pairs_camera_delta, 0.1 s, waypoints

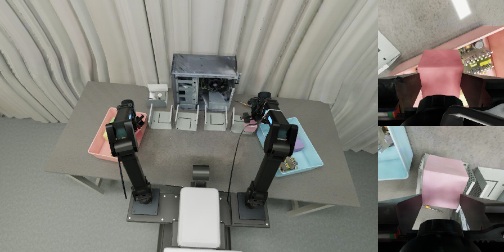R 358 -31 1138, -2 24 97, -100 8 -4, 56. L -309 36 1122, -12 43 89, -61 68 -41, 53. Camera 1146, 0 -51 -86

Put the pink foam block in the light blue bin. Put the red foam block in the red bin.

R: position x=+67 y=+25 z=-20 rotation rx=+0.4 ry=+9.6 rz=+16.3 grip=-41 | L: position x=-72 y=+11 z=-1 rotation rx=+0.2 ry=-5.3 rz=-10.6 grip=-41
